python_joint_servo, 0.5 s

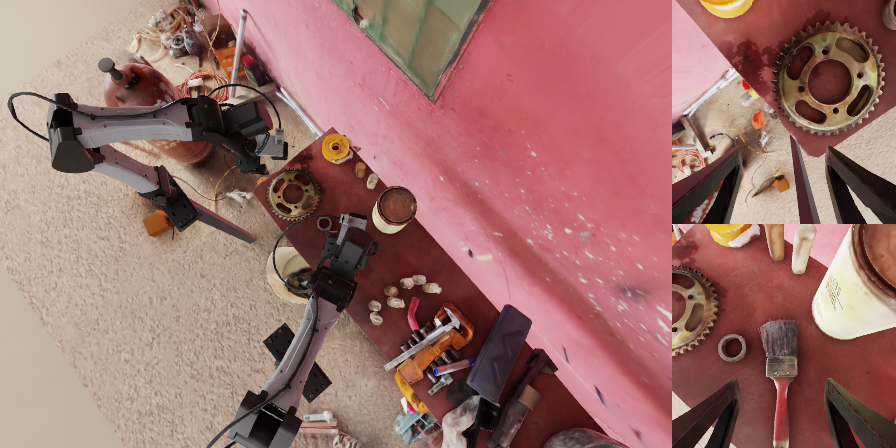R joints 23 81 55 -30 -8 -12, 323 -146 125, 45 34 -82, 61 -79 0, 67. L joints -24 87 66 -53 4 14, 287 168 117, 22 -17 -96, -63 -78 -1, 67. Camera 225 -215 946, 12 14 -98, 77 -64 0
right.servo_j([0.405, 1.420, 0.965, -0.525, -0.137, -0.208])
right.gripper.move(0.067)
left.servo_j([-0.418, 1.512, 1.145, -0.930, 0.067, 0.251])
left.gripper.move(0.067)

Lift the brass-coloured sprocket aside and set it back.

right.servo_j([0.405, 1.411, 0.979, -0.535, -0.137, -0.208])
right.gripper.move(0.068)
left.servo_j([-0.414, 1.512, 1.149, -0.931, 0.073, 0.256])
